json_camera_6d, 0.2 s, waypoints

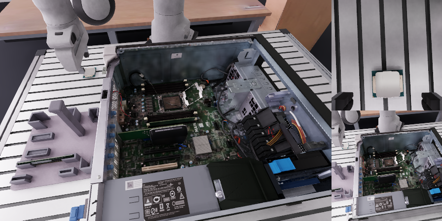R -302 -179 592, 0 57 82, 11 82 -57, 78. Camera 434, 0 -58 -82
{"arm": {"position": [-0.302, -0.179, 0.592], "rotation": [0.994, -0.087, 0.062, 0.107, 0.817, -0.567], "gripper": 0.078}}

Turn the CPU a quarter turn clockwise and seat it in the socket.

{"arm": {"position": [-0.299, -0.178, 0.602], "rotation": [0.989, -0.120, 0.087, 0.148, 0.808, -0.571], "gripper": 0.078}}
